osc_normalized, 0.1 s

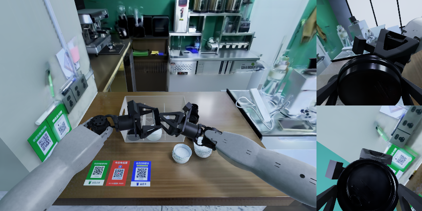R 623 48 238, 22 93 30, 53 14 -84, 80. L 623 66 240, 21 -98 0, -93 -20 -31, 80. Base. Camera 155 60 635, 81 0 -58, 0 -100 0

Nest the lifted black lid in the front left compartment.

[-0.008, 0.013, -0.002, -0.001, 0.001, 0.008, -1.00, 0.000, 0.000, 0.000, 0.000, 0.000, 0.000, -0.67, 0.000, 0.000, 0.000]
